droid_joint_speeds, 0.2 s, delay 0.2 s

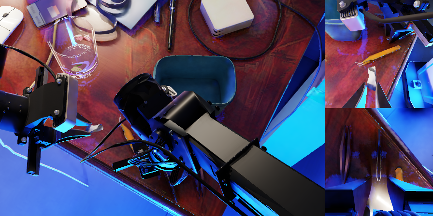R joints 40 121 90 -52 4 22, 330 -32 13, 12 3 -99, -31 95 -1, 23. L joints -9 115 71 -31 53 71, 367 99 51, 1 -82 -58, -100 -3 2, 12. Camera 159 -5 689, 36 -3 -93, 1 -100 4

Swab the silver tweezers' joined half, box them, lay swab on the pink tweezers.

[0.00, 0.00, 0.00, 0.01, 0.00, -0.01, 0.85, 0.00, 0.00, 0.00, 0.00, 0.00, 0.00, 0.91]
